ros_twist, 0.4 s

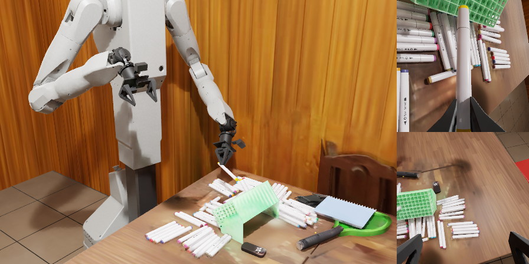R 439 -212 522, 78 1 -63, 0 -100 -2, 89. L 440 179 157, 51 -60 -61, -3 -73 69, 13. Base. Head 8 66. Camera 1684 -937 920, -74 58 -34, 62 79 0

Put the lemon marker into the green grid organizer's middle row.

right_twist: {linear: {x: 0.000, y: 0.000, z: 0.000}, angular: {x: 0.00, y: 0.00, z: 0.00}}
right_gripper: {position: 0.089}
left_twist: {linear: {x: 0.034, y: -0.003, z: 0.068}, angular: {x: -0.36, y: 0.41, z: 0.48}}
left_gripper: {position: 0.000}
cmd_vel: {linear: {x: 0.000, y: 0.000}, angular: {z: 0.000}}
head: {pan: 0.00, tilt: 0.00}
